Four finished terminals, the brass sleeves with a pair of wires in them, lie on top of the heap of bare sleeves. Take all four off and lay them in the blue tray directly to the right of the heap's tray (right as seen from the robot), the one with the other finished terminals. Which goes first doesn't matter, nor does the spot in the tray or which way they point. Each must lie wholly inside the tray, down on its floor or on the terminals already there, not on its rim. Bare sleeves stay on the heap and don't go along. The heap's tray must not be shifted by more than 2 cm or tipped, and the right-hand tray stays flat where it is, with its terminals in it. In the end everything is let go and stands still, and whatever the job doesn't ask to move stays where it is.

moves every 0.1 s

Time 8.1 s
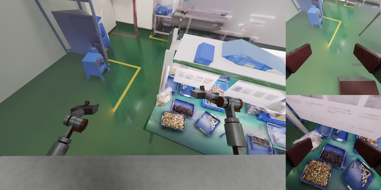C554 R600685391499565576600502499085e605651252 L394703370501568573600497501084e386654232 E500554

R500518500e500518500 L500518500e500518500
R500518500e500518500 L500518500e500518500
R500518500e500518500 L500518500e500518500
R500518500e500518500 L500518500e500518500
R500518500e500518500 L500518500e500518500
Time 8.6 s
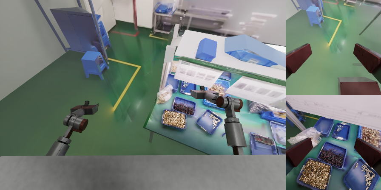C554 R603683393499565576600502499085e608649255 L396701372501568573600497501084e389652234 E500554

R500518500e500518500 L500518500e500518500
R500518500e500518500 L500518500e500518500
R499518500e500518500 L500518500e500518500
R500518500e500518500 L500518500e500518500
R500518501e500518500 L500518500e500518500
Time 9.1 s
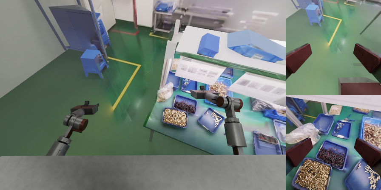C554 R608687397497565576600502503085e618653259 L402705369499568573600497504084e400656232 E500554

R500518500e500518500 L499518500e500518500
R500518500e500518500 L500518500e500518500
R500518500e500518500 L500518500e500518500
R500518500e500518500 L500518500e500518500
R500518500e500518500 L500518500e500518500
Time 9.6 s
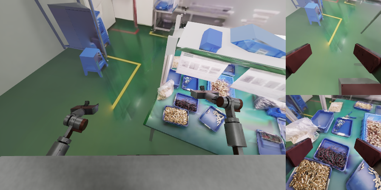C554 R602689394499565576600502499085e607655255 L395707372501568573600497501084e388658235 E500554

R500518500e500518500 L500518500e500518500
R500518500e500518500 L500519500e500518500
R500518500e500518500 L500519500e500518500
R500518500e500518500 L500518500e500518500
R500519500e500518500 L500518500e499518500
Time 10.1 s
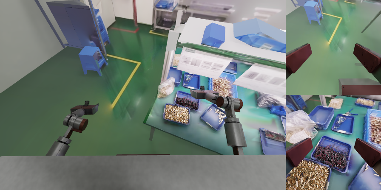C554 R606688395499565576600502500085e612654256 L400706373501568573600497501084e393657235 E500554

R500518500e500518500 L500518500e500519500
R500518500e500518500 L500518500e500519500
R500518500e500518500 L500518500e500518500
R500512500e500512500 L500512500e500512500
R500506500e500506500 L500506500e500506500
